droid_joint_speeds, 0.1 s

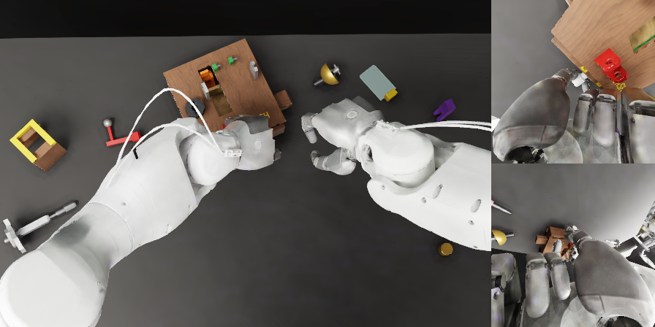R joints 104 -43 -40 91 -76 -8 -13, 487 -145 124, -1 22 -98, -100 -3 0, 15, tips -46 -80 192, -42 -101 191, -23 -75 100, -5 -78 94, 15 -85 83. L joints 84 -3 -34 44 -126 -12 20, 506 -42 29, 24 7 -97, 32 -95 1, 18, tips -40 84 193, -39 109 193, -17 77 102, 2 78 96, 21 80 84. Camera 260 -6 1026, 23 -3 -97, -11 -99 0

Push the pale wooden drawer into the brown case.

[0.00, 0.00, 0.00, 0.00, 0.00, 0.00, 0.00, 0.82, 0.000, 0.000, 0.000, 0.000, 0.000, 0.000, 0.000, 0.000, 0.000, 0.000, 0.000, 0.000, 0.000, 0.000, 0.000, 0.01, -0.09, -0.01, 0.15, -0.03, 0.00, -0.22, 0.70, 0.000, 0.000, 0.000, 0.000, 0.000, 0.000, 0.000, 0.000, 0.000, 0.000, 0.000, 0.000, 0.000, 0.000, 0.000]
